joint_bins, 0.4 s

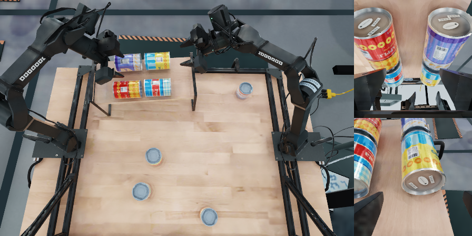R joints -46 117 105 -30 -38 -29, 317 -5 225, -2 85 -53, 100 1 -2, 79. L joints 62 87 87 -68 28 50, 250 222 247, 6 -57 -82, 100 8 2, 79. Camera -173 21 899, 33 -1 -95, 1 -100 1

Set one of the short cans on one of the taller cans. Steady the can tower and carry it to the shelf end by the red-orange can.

116 94 82 129 133 123 255 105 81 80 158 131 102 255
